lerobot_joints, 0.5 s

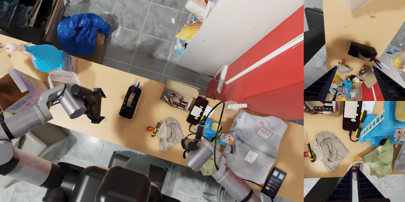R joints -64 -90 50 -136 -90 82 -25, 277 -257 147, 14 0 -99, -1 -100 0, 12. L joints 16 138 29 -119 137 56 -49, 319 204 243, 5 -17 -98, 97 26 0, 92. Camera 307 -56 1338, 10 5 -99, 30 -95 -2
{"right_j1.pos": -64.3, "right_j2.pos": -90.2, "right_j3.pos": 50.3, "right_j4.pos": -135.8, "right_j5.pos": -89.6, "right_j6.pos": 81.9, "right_j7.pos": -24.6, "right_grip.pos": 11, "left_j1.pos": 16.1, "left_j2.pos": 137.5, "left_j3.pos": 29.1, "left_j4.pos": -119.3, "left_j5.pos": 137.1, "left_j6.pos": 56.3, "left_j7.pos": -49.3, "left_grip.pos": 89}

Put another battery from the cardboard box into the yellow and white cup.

{"right_j1.pos": -60.8, "right_j2.pos": -96.4, "right_j3.pos": 50.1, "right_j4.pos": -140.2, "right_j5.pos": -89.9, "right_j6.pos": 77.7, "right_j7.pos": -25.9, "right_grip.pos": 0, "left_j1.pos": 16.1, "left_j2.pos": 137.5, "left_j3.pos": 29.1, "left_j4.pos": -119.3, "left_j5.pos": 137.1, "left_j6.pos": 56.3, "left_j7.pos": -49.3, "left_grip.pos": 90}
